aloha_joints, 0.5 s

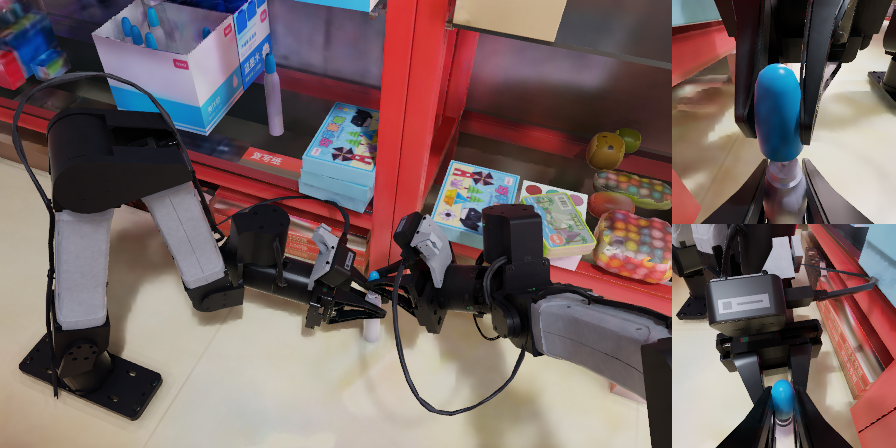R joints 33 79 34 10 -51 -29, 208 -30 146, 2 93 -36, 100 -2 1, 15. L joints -45 109 24 73 36 9, 210 -29 92, 15 -98 -16, -99 -15 -3, 21. Camera -221 -142 736, 63 25 -74, 38 -93 0
[-0.787, 1.904, 0.425, 1.279, 0.621, 0.153, 0.22, 0.571, 1.377, 0.588, 0.179, -0.884, -0.501, 0.16]

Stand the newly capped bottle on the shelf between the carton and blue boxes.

[-0.784, 1.924, 0.414, 1.258, 0.621, 0.156, 0.00, 0.564, 1.420, 0.539, 0.258, -0.893, -0.504, 0.00]
